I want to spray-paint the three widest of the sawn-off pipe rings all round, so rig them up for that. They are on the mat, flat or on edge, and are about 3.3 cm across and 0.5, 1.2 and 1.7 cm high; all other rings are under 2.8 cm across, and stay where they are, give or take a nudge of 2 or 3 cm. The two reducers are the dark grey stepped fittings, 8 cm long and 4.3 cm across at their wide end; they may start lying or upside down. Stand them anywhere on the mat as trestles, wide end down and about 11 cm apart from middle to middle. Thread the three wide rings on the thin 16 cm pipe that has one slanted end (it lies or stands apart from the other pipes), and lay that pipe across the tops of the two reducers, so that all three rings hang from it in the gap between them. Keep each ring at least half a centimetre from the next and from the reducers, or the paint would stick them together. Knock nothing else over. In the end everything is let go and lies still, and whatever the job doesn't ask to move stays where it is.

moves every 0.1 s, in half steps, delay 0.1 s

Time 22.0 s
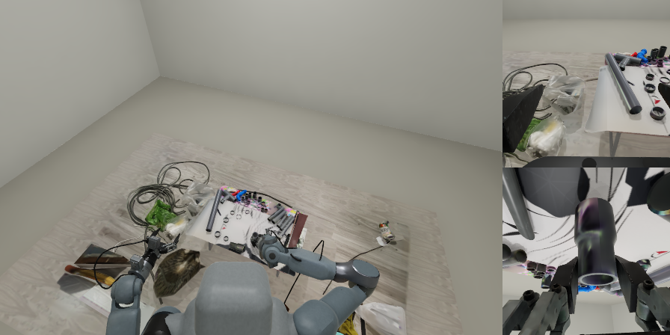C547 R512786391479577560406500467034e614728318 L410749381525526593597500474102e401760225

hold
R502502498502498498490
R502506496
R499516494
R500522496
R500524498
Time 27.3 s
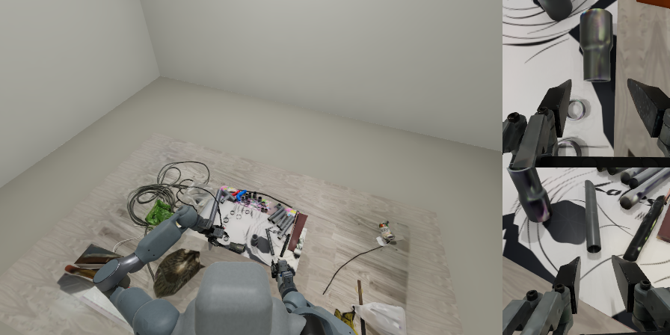C547 R539795363487557581599499516031e620737247 L476790383559580496471517406053e373733317

L496500500
hold
hold
L506508499
L512516499
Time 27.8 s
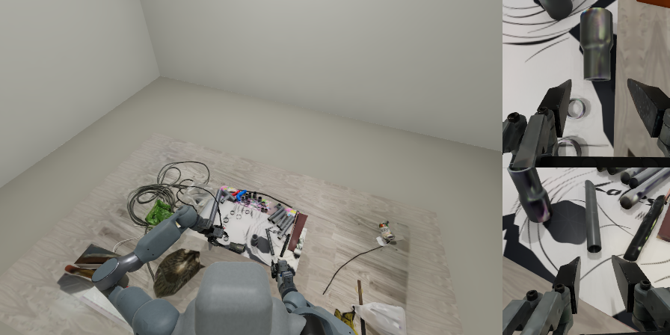C547 R539795363487557581599500516031e620737247 L475791383559581497471517406053e373732317

L522532498
L530546495
L531546493
L525540493
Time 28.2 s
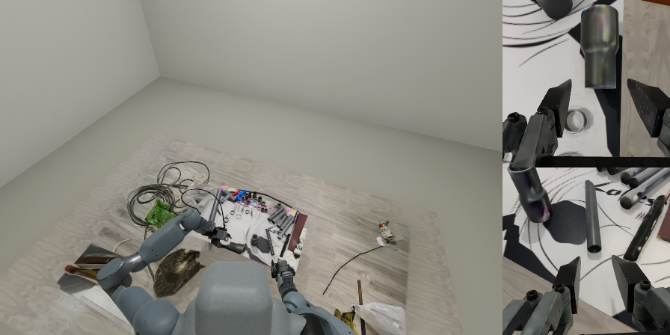C547 R539795363487557581599500516031e620737247 L480797383559581497471517406053e375734318

L520530498
L516524496
L510514499500500498460
L504508500500500498460
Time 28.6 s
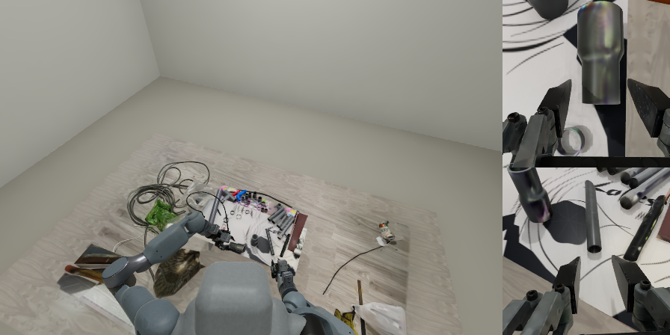C547 R539795363487557581599500516031e620737247 L484802383559580497471517406047e377737319

L502504500500500500460
L502502498500500500467
L502502498500500500467
L502502500500500500467
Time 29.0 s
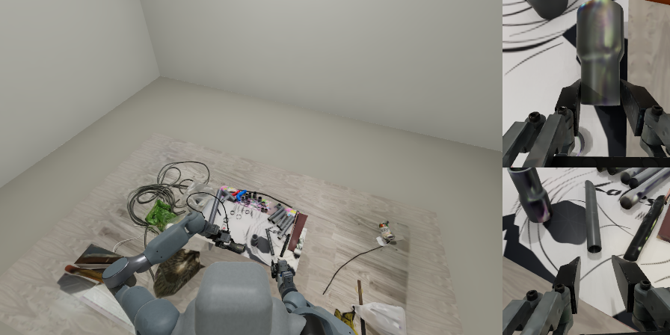C547 R539795363487557581599500516031e620737247 L484803383560580497471518406034e377737319

L502496500
L502488498
L500472500502502502490
L500456502504504502490
L501456510517512508490
L501462512528518515490
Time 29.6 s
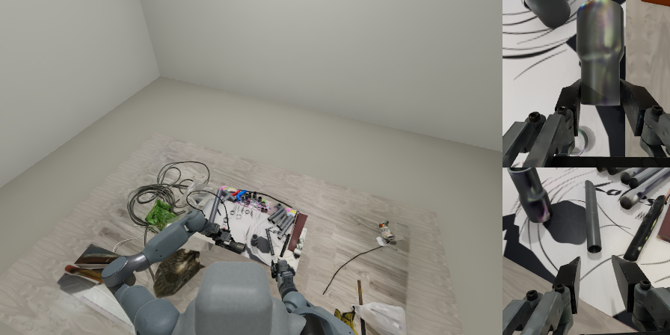C547 R539795363487557581599500516031e620737247 L484798383558582498469520407034e377735321

L505470514538528522490
L506476516547536530490
L512476515551540531490
L513476513553540531490
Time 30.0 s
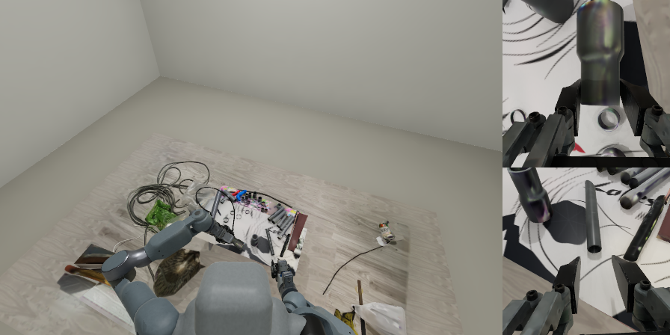C547 R539795363487557581599500516031e620737247 L483793388543589514446537425034e377730325

L511478511553540531490
L513478511551540531490
L513480511551540531490
L511480511551540531490
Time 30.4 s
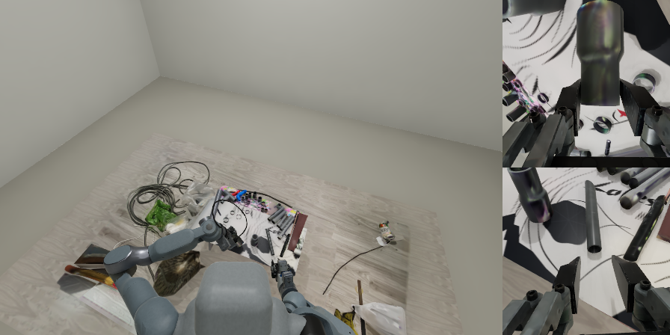C547 R539795363487557581599500516031e620737247 L484789393528587540419544461034e379725329

L511482509549540531490
L513482509549540531490
L511484509549538531490
L509486509549538531490
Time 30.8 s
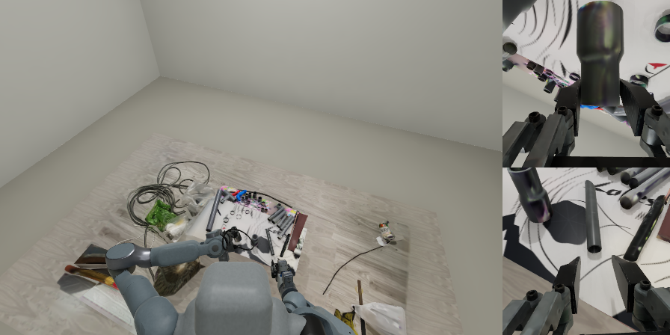C547 R539795363487557581599500516031e620737247 L485784398524572565405530501034e379722331

L507490507543534528490
L503494506539528526490
L501500506528520519490
L500508500515514513490
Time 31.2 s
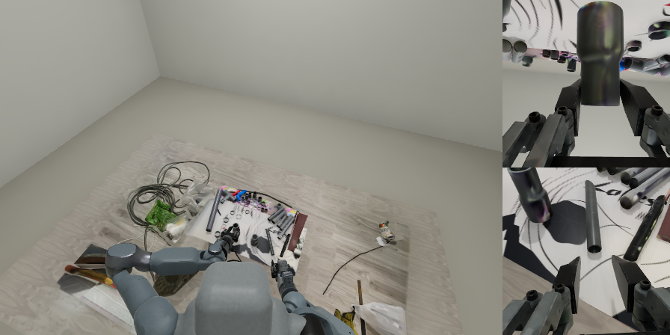C547 R539795363487557581599500516031e620737247 L487780401528553580405506530034e378721330

L496516502509508507490
L496526502
L496524500
L498514500
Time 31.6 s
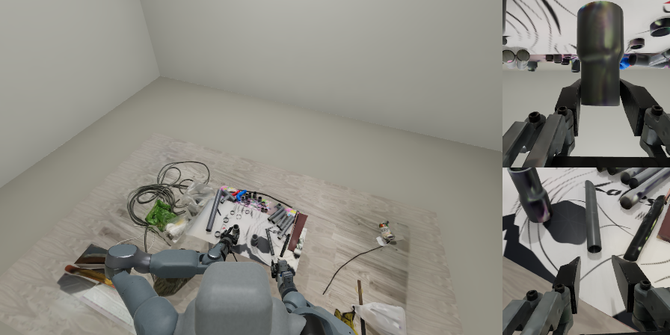C547 R539795363487557581599500516031e620737247 L487784401530550581406500535034e378722330

L500504500
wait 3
L500502502
L498506502500500496490
L498514500
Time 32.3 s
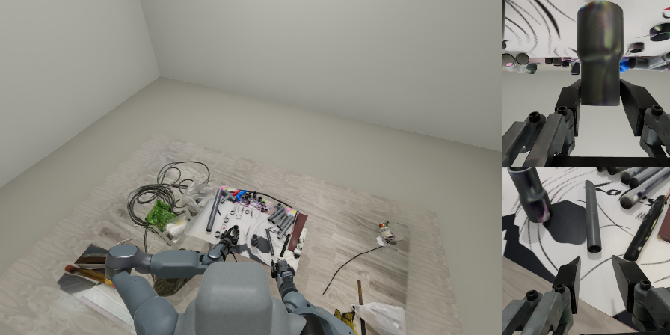C547 R539795363487557581599500516031e620737247 L487785401531550581406501535034e378722329

L494522501
L498524500
L500522500
L500514500
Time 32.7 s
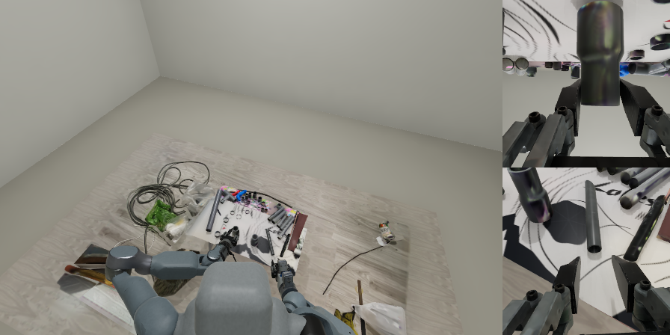C547 R539795363487557581599500516031e620737247 L487789401531550581406502535034e378724329

L498508500
L500502500500500500518
L500502500500500500518
L500502500500500500515
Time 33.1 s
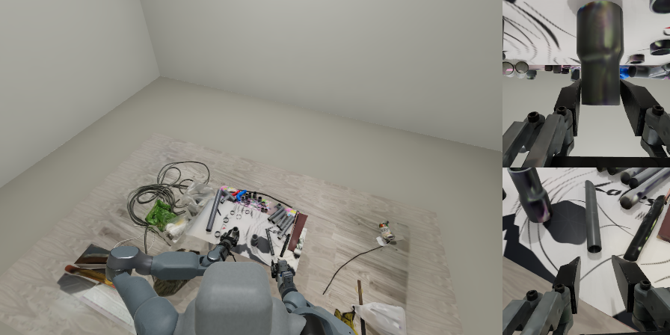C547 R539795363487557581599500516031e620737247 L487790401531550581406502535041e378724329

L500502500500500500505
hold
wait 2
L499496494
L497492488
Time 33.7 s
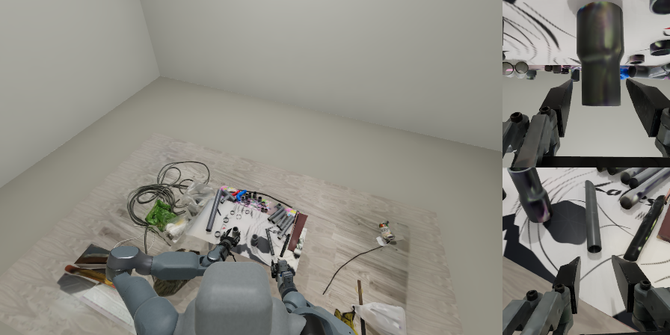C547 R539795363487557581599500516031e620737247 L487790401531550581406502535051e378724329

L483484473496498502500
L472480463494498503500
L451486469478494506500
L428498479465488511500
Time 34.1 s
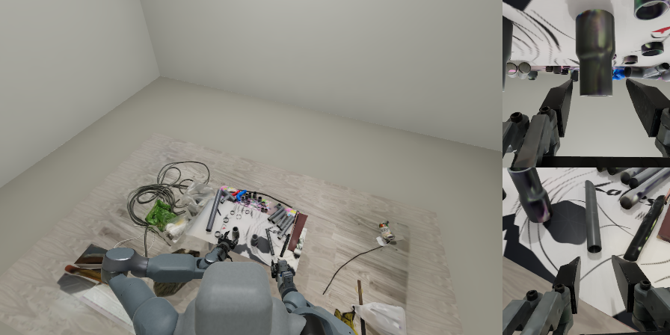C547 R539795363487557581599500516031e620737247 L482789395529555578406502533051e375721326

L416490502461484512500
L410500509455482512500
L422496520465484511500e489478491
L436496522475488510500e496490496
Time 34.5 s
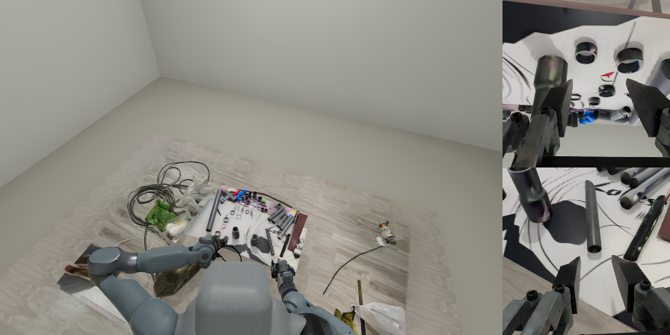C547 R539795363487557581599500516031e620737247 L466792392515580558403502523051e370713323

L459500512484492506500
L475496512492494505500
L488498505
L496496504
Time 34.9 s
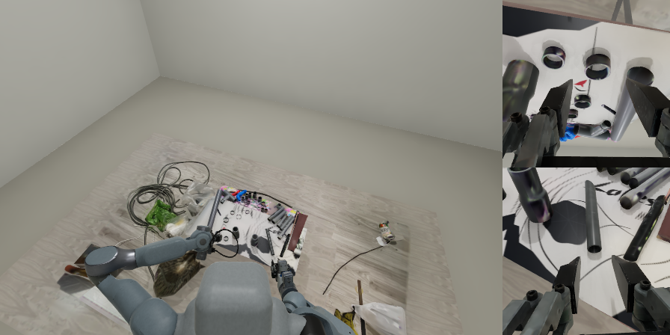C547 R539795363487557581599500516031e620738247 L458792394509587549402500518051e369712323

hold
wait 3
R499506508 L499506506
R498512516 L501516510
R495524533 L504534520
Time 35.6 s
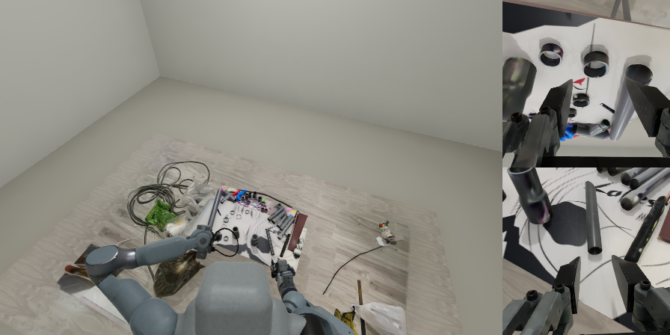C547 R539795364487557581599500516031e619739248 L458792395508587549402500517051e370712323

R494532545 L506550523
R496530543 L502550524
R498526536 L500544520
R497522528 L502532516
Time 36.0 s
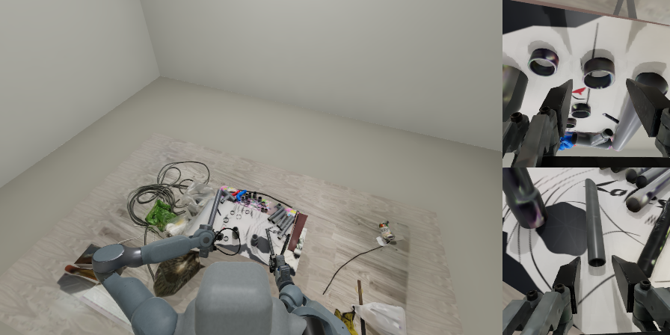C547 R538800372487557581599500516031e615747251 L459800399509586549402500518051e372715326

R498518522 L501526512
R499512512500498500469 L501516506
R501506506500498500469 L500510502
R502502504500500500480 L502504502500500500460
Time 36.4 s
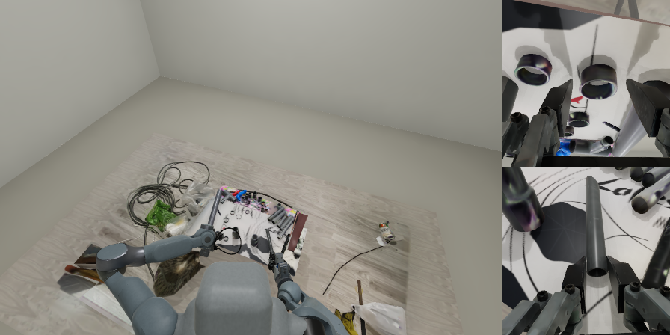C547 R537803375486557581599501516020e613751253 L459804401508587549402500517051e374717327

R502502502500500500482 L502504502500500500460
R502502500500500498482 L502502500500500500460e499510494
R502502500500500498482 L502502500500500498467e497508494
L502502498500500498467
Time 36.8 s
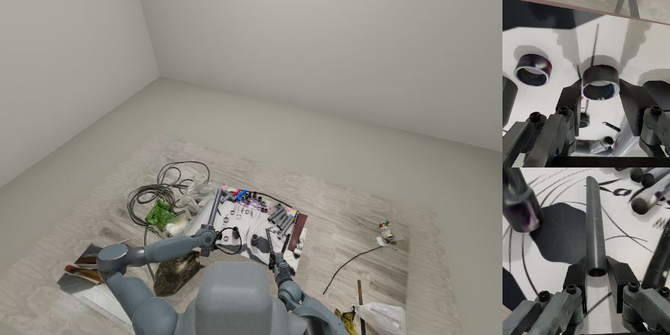C547 R537803375486557581599500516019e613751253 L460805402508587549402500517033e374718327

L500502498500500500467
hold
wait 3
R500496500 L500496500
R500488500 L500488500
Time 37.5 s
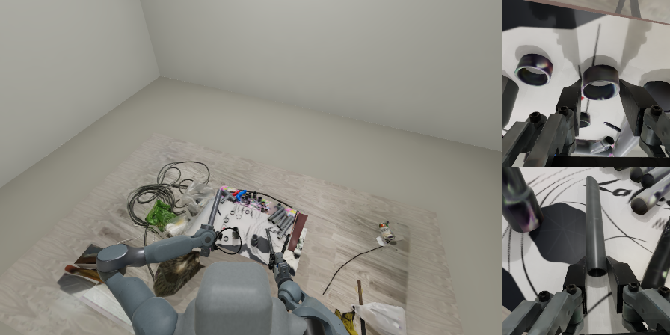C547 R537803376487557581599500516019e613750253 L460805402509586549401500517033e374718327

R496466502500498502490 L500468500498500496490
R494446505500494502490 L502448504495498494490
R481426516502476500490e546446538 L507436511486490483490
R466418523504460500490e564418558 L513436511477484472490
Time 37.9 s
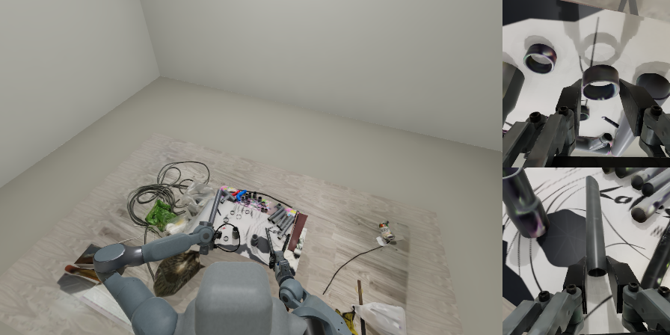C547 R536798375482559579598501521019e616747255 L460799400511589544401505516033e373715326

R457404536506444499490 L508432521466474461490
R448398541504434500490 L512432521457470454490
R455394549506432497490 L507430529457468452490
R455394551506432499490e511470589 L507432527455466452490
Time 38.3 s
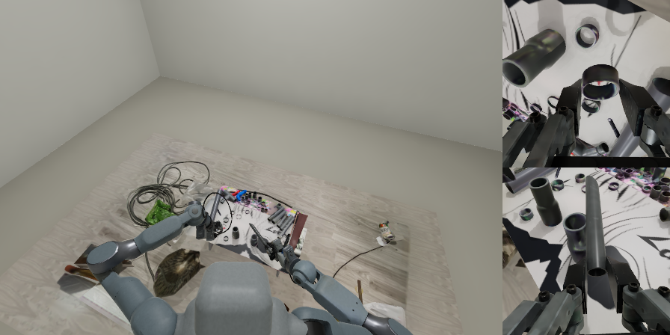C547 R524780380449558564579502561019e626731269 L465787399533592520407535493033e372711326

R463406550506440499490e497494597 L507434527453466452490
R468418547504448500490 L507436527453468454490
R471436535502460500490 L507438525453468454490e509522505
R479446530504470500490 L508438523453466452490e506530499
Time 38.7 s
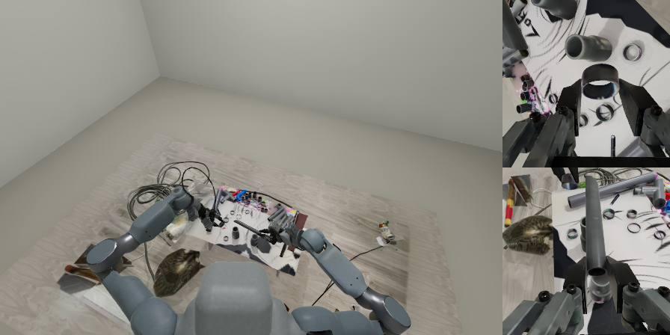C547 R515764386427558537545501589019e626730287 L468774401562578499429555456033e372710327

R486468517502482500490e497480549 L510444519455468454490
R493480513500492502490e503472528 L508450517458472458490
R498494504 L507460513467478467490
L503474512474482476490
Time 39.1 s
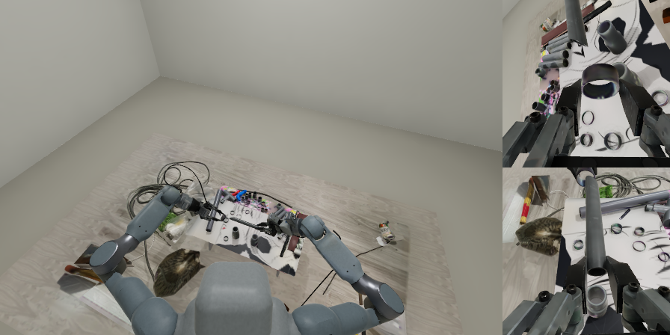C547 R512758390423557528535500594019e624728297 L471761404585552493460554426033e373715326

L512482503485490485490
R498498498e508474501 L518492498495496494490
R498498498e510470503 L520492496
L516494496
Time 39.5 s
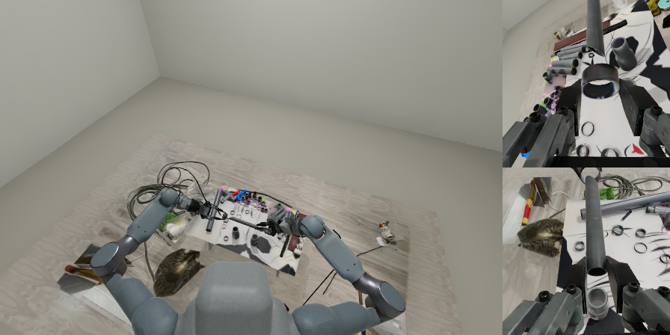C547 R512758390423557528534501594019e625726297 L474759404590544494470550419033e373717326

L508496499
L504496500
hold
hold
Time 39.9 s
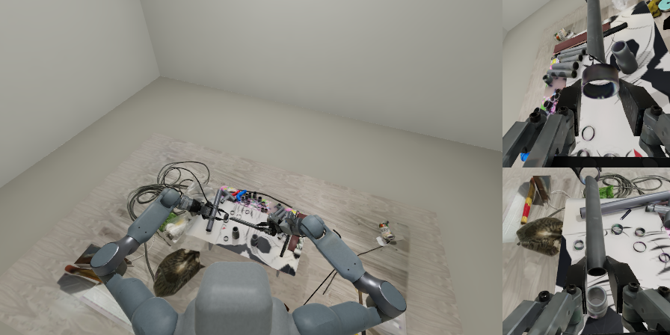C547 R512758390423557528534501594019e625725297 L475759403590544493470550419033e373717326

L498498504
L498498504
hold
hold
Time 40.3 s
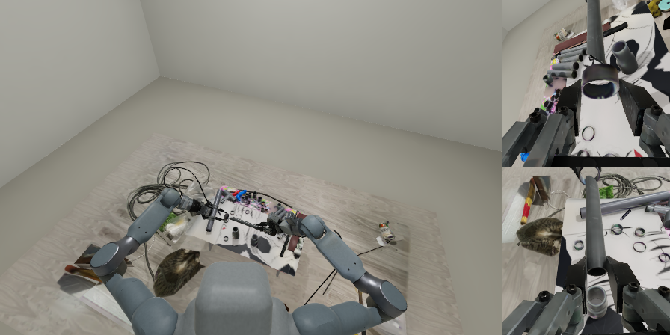C547 R512758390423557528534500594019e625724297 L475759403590544494470550419033e373717326

hold
L500500502500500498490
L500500502498502498490
L508500499498504496490
L514500499500504496490
L518502494
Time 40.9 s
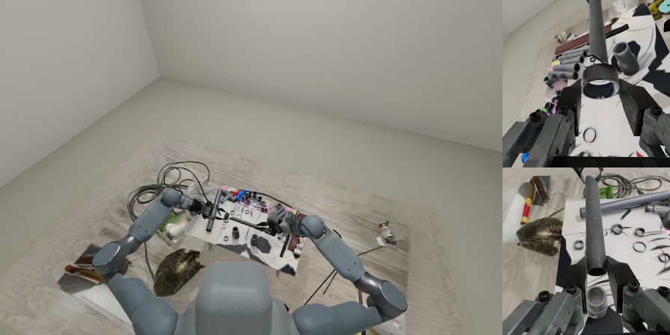C547 R512758390423557528534500594019e625724297 L476758404590542492470550419033e374718327

L521502490
L533502485
L540502482
L554502475
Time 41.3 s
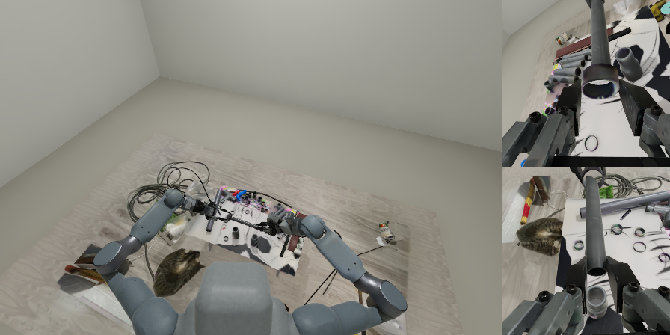C547 R512758390423557528534500594019e625724297 L481758403591542493470550419033e374718327

L562502472
L567502467
L567502467e515524507
L563502468e517526508
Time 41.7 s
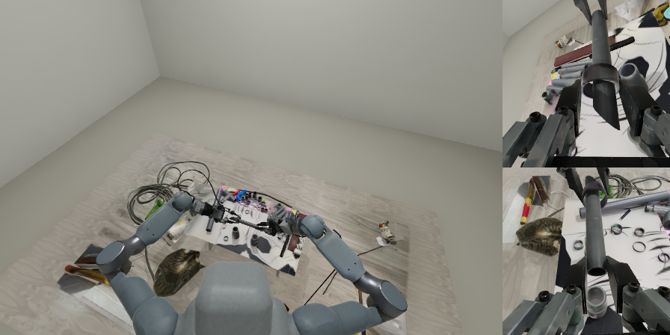C547 R512758390423557528534500594019e625724297 L493759398590542493470550419033e376719328

L560498472
L542500480
L530504483
L515506490498502500516
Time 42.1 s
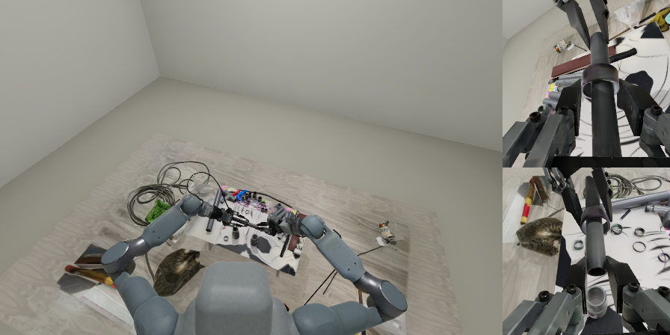C547 R512758390423557528534500594019e625724297 L503759394591542492470551419033e378723330

L507504493498502500516
L502502498498502500513
hold
hold
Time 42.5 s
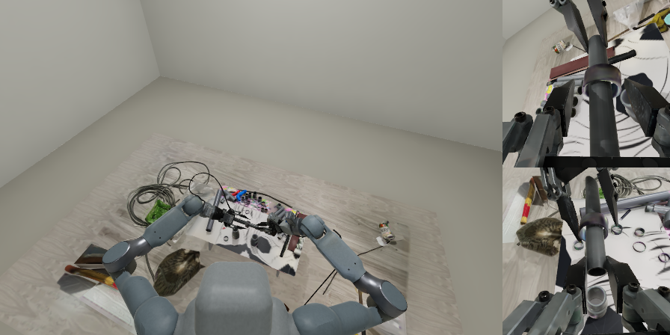C547 R512758390423557528534500594019e625724297 L504759393590542492469550419047e379723330

hold
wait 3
L494500501
L488500503
L465500513
